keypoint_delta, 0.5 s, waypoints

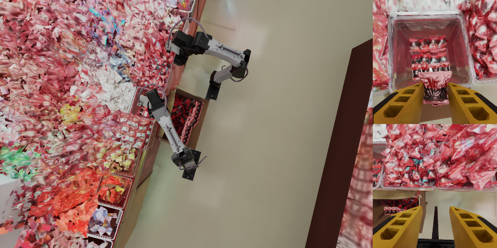R -54 921 451, -47 87 13, 26 0 96, 40. L -196 983 185, -36 90 26, 36 -12 92, 32. Camera 1182, 0 100 7, 100 0 0

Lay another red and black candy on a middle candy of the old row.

R500500500501500504498500495 L437547525546517480552517487
